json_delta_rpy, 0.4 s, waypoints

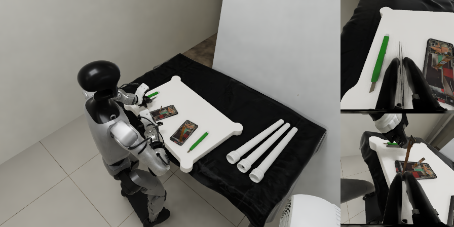R 222 57 80, 47 78 -40, 87 -37 31, 0. L 296 184 77, 80 11 -59, 14 -99 1, 6. Camera -189 -674 1015, 40 55 -73, 81 -59 0

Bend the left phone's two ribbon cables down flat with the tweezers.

{"right": {"position": {"x": 0.1, "y": -0.2, "z": 0.1}, "rotation": {"roll": 0.1, "pitch": 0.9, "yaw": 0.0}}, "left": {"position": {"x": 1.8, "y": 1.5, "z": 4.3}, "rotation": {"roll": 0.0, "pitch": -0.9, "yaw": 0.7}, "grip": 0.00}}
